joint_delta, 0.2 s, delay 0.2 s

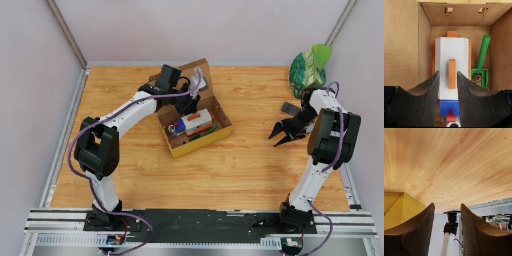R joints -15 115 83 -74 -19 49, 298 -297 64, -18 38 -91, -91 -41 1, 38. L joints -28 108 86 -26 27 27, 398 21 141, 31 -69 -65, -91 -42 0, 23. Camera -162 10 956, 50 2 -87, 1 -100 -1

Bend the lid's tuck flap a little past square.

R500500500500500500499 L554482657315553526499
